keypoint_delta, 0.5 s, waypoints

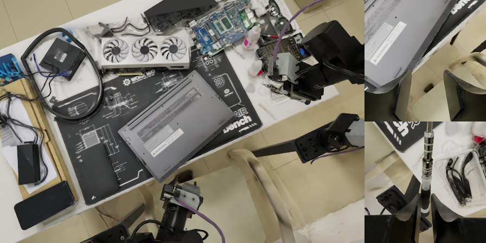R 309 665 208, -37 93 1, 18 6 98, 15. L 9 713 -33, 29 41 87, 94 2 -33, 48. Camera 812, 0 98 19, 100 0 0

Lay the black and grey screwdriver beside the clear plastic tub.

R554513504552516530537508501 L492503503457539499516452512
